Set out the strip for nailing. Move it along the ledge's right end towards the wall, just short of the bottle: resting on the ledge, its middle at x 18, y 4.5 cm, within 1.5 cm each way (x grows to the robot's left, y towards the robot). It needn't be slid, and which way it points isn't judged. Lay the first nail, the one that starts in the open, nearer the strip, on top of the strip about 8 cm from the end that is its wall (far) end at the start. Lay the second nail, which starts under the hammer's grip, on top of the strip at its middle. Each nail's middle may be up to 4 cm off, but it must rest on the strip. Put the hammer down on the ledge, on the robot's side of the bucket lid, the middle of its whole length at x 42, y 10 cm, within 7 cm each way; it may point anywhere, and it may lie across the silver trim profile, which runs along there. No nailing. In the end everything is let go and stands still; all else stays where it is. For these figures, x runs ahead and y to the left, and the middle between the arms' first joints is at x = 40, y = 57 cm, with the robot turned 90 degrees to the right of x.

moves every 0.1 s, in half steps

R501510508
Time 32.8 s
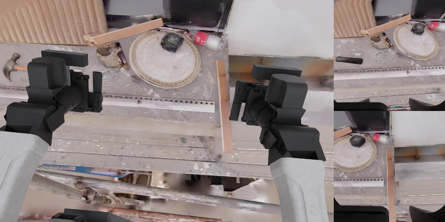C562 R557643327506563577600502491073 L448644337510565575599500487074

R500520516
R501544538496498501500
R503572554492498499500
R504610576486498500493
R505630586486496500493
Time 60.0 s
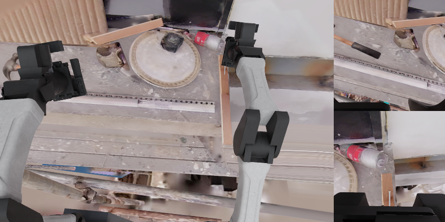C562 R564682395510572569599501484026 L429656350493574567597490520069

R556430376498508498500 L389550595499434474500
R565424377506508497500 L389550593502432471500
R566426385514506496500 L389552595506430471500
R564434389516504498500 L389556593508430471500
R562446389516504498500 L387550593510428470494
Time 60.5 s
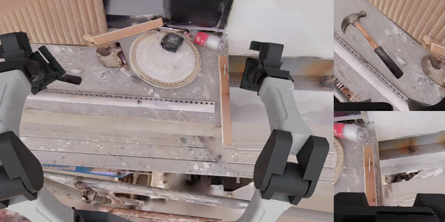C562 R575677368514576563598500478026 L409667366480577561580477555068

R560454389516504498500 L387542593512428470495
R558460388514502496500 L387524593516426472500
R556460388512502496500 L388514585516426472500
R548460403512500496500 L404524569515432474500
R541464416511500494500 L416542553511440476500
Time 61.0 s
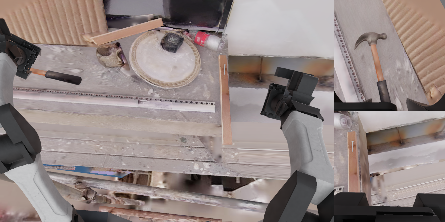C562 R588675340517575563596501472026 L384670388464572559542456579064

R528470440509498495500 L443568528503452479500
R517476457508496497500 L460584515498464482500
R508478481508496497500 L478588503494476487500
R503480492508496497500 L484578500497486492500
R499480496506498497500 L488554500499490496500
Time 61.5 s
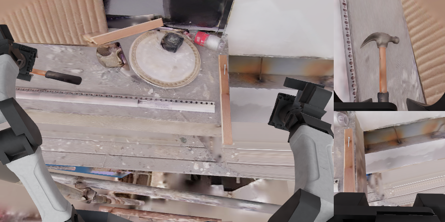C562 R591674333517575564596501473026 L379680391461575553525453585064

R500478500508498497500 L488540500500492498500
R502478500508498497500 L488528500498494500500
R502478500508500497500 L488524500
R504480499506500497500 L490526497
R504486499 L491528495
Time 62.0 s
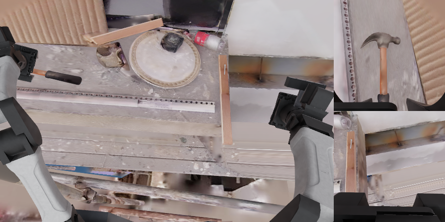C562 R591671333518573566597501474026 L378681391459574554524452584064

R502496500 L493528495
L495528495
L497524494
L499516496
L502506498
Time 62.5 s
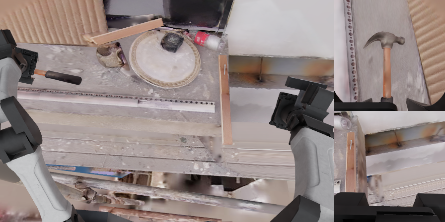C562 R591671333518573567596501474026 L377685391459575552522453586064

L502498498
L502496498
L502496498
L502494500
L502492500
L502492500
L502494500
L502494500
L502494500
L496502503500500500495
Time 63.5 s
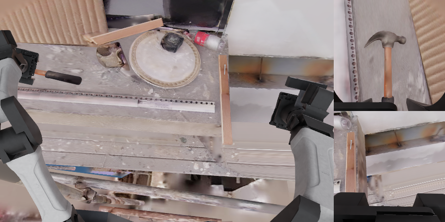C562 R591671333518572567596501474026 L377685390459576551522454586062

L491512507500500500495
L480532515
L471550522498500500500
L471550522
L473548524498502502500
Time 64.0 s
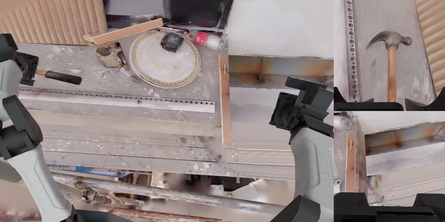C562 R591671333518572567596501474026 L374692391459577549520456587058

L479534525
L480522531503504504500
L485514526
L491514521501502504489
L494516517500502502489
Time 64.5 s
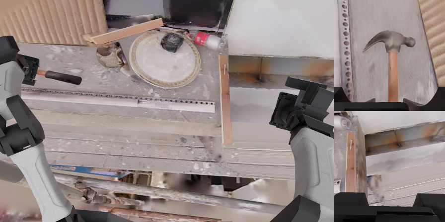C562 R591671333518572567596501474026 L372696395458576549521455587047

L496520519498502502495
L500522518498502502505
L502520514
L501522510
L502520512
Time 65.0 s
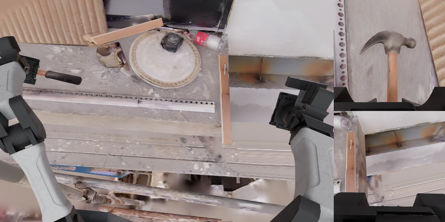C562 R591671333518572567596501474026 L371699397458576549521455587047

L502516512
L503516508
L505516505
L505516505
L505516505
L505516505
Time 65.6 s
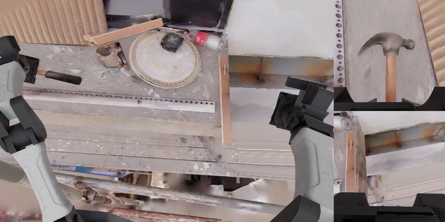C562 R591671333518572567596501474026 L370699397457576550521455587047

L506516503
L506516501
L506516501
L506514501
L506514499
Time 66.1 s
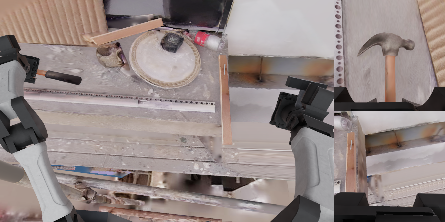C562 R591671333518572567596501474026 L370699398457576549521456587047

L506514499
L506514499
L506514499
L506514499
L506514499
L506514499
L504512499
L504512499
L504512499
L504512499
L504514499500500498482
L504514499500500498482
L504510497500500498462
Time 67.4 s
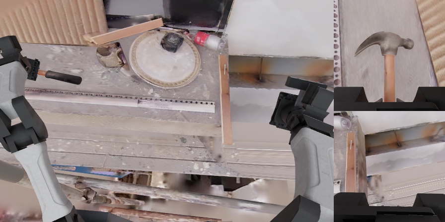C562 R591671333518572567596501474026 L370700399457575550522455587025

L503508494497500496474
L500500500500500500477
L500500500500500500477
L500500500500500500477
hold
L500492498
L500482498
L501462496504500499490
L501440496
L501420494508500499490
L503400494510500497490
L503394492510500497490
L505386491510500497490
L503386492512500498490
